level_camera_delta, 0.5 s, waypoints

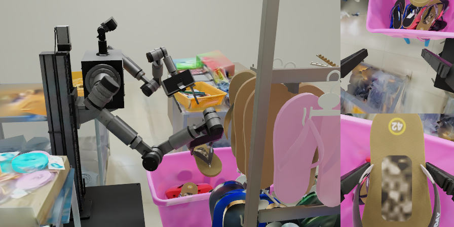R 140 709 1450, -4 81 59, 94 -18 30, 83. L 96 581 1701, 42 87 -26, -89 34 -31, 92. Camera 1511, 0 34 94, 100 0 0

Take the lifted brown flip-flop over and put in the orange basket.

R506450630499503486460 L500494486502506498500
